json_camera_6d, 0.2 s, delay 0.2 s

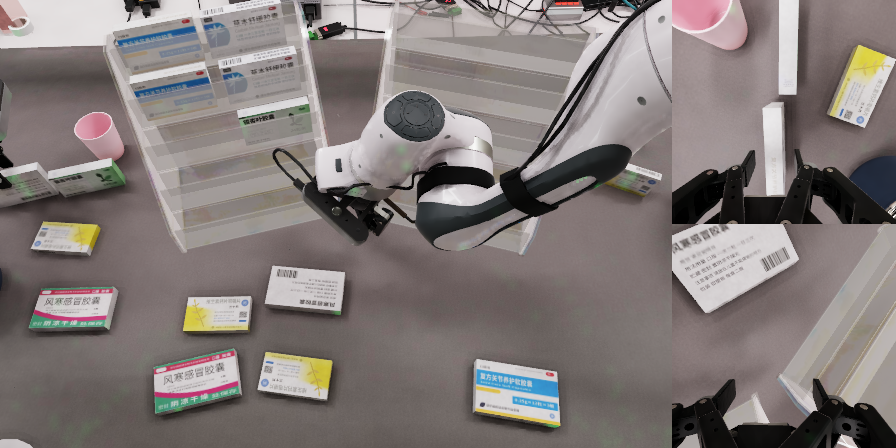R 12 -22 883, -23 30 92, -75 -66 3, 88. L -643 -97 926, 3 52 85, 27 82 -51, 50. Camera 799, -4 -52 -86
{"right": {"position": [0.012, -0.022, 0.883], "rotation": [-0.618, 0.688, -0.380, -0.751, -0.660, 0.026], "gripper": 0.088}, "left": {"position": [-0.643, -0.097, 0.926], "rotation": [0.963, -0.246, 0.111, 0.268, 0.819, -0.508], "gripper": 0.050}}

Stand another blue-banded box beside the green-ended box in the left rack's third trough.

{"right": {"position": [0.012, -0.016, 0.890], "rotation": [-0.618, 0.684, -0.388, -0.752, -0.658, 0.036], "gripper": 0.089}, "left": {"position": [-0.643, -0.095, 0.930], "rotation": [0.963, -0.247, 0.112, 0.269, 0.818, -0.508], "gripper": 0.050}}
